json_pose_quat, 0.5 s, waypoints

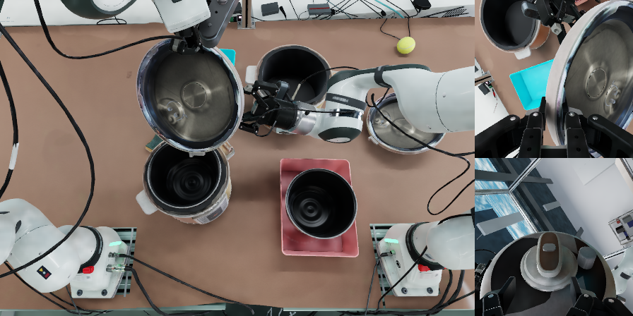R 335 52 416, 5 90 43, -55 38 -74, 69. L 382 112 570, 19 -9 -98, -88 43 -21, 20. Camera -35 32 1047, 33 1 -94, -1 -100 -2
{"right": {"position": [0.335, 0.052, 0.416], "rotation": [0.813, -0.505, 0.173, 0.233], "gripper": 0.069}, "left": {"position": [0.382, 0.112, 0.570], "rotation": [0.055, -0.528, 0.843, -0.088], "gripper": 0.020}}

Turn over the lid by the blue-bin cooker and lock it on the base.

{"right": {"position": [0.352, 0.122, 0.438], "rotation": [0.818, -0.496, 0.182, 0.229]}, "left": {"position": [0.381, 0.113, 0.570], "rotation": [0.056, -0.535, 0.839, -0.088], "gripper": 0.000}}
